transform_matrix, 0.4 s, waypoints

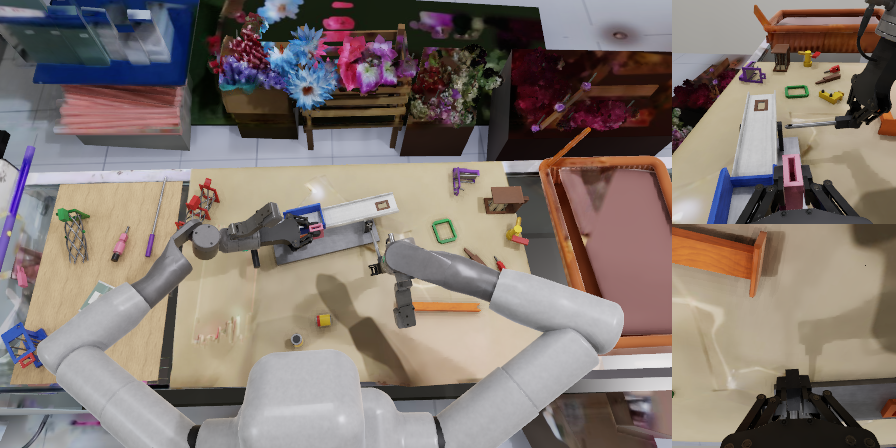R 380 -163 68, 25 6 -97, -22 98 1, 12. L 463 1 135, 21 -94 -27, -98 -21 0, 16. Camera 41 -40 1125, 40 -1 -92, -3 -100 -1
right matrix: -0.944 -0.222 0.246 0.380 -0.212 0.975 0.065 -0.163 -0.254 0.009 -0.967 0.068; gripper: 0.012
left matrix: 0.055 -0.977 0.206 0.463 -0.262 -0.213 -0.941 0.001 0.963 -0.002 -0.268 0.135; gripper: 0.016

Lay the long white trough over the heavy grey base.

right matrix: -0.941 -0.223 0.253 0.386 -0.212 0.975 0.068 -0.160 -0.262 0.010 -0.965 0.067; gripper: 0.000
left gripper: 0.000
